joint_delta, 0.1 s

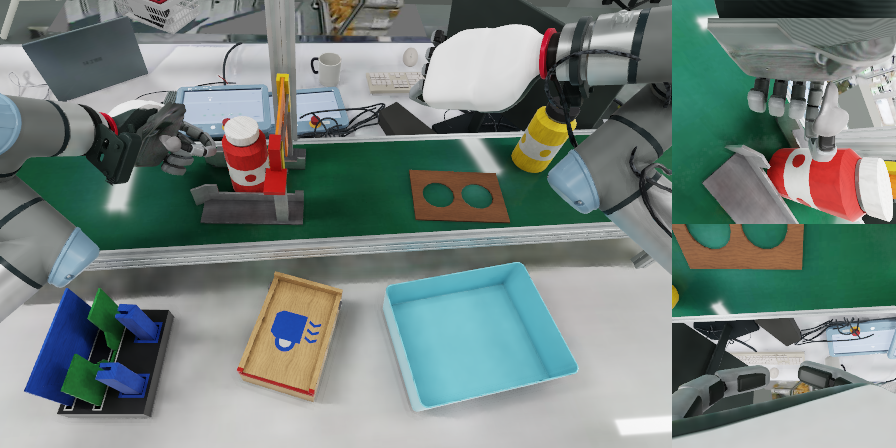R joints 72 -58 93 -21 -235 25, 717 -217 402, 48 -11 -87, 8 99 -8, 21, tips -26 100 205, -24 140 209, -33 93 138, -54 91 136, -77 93 132. L joints -58 -120 -91 -136 252 -159, 723 195 272, -6 -92 -38, 86 15 -48, 0, tips 4 120 188, 7 136 190, 21 107 130, 41 110 127, 63 116 119. Camera 182 11 825, 56 -6 -83, -4 -100 5

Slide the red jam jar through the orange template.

R500500500500500500505t500501500i500500500m500500500r500500500 L501501502500497500500i500500500m500500500r500500500l500500500
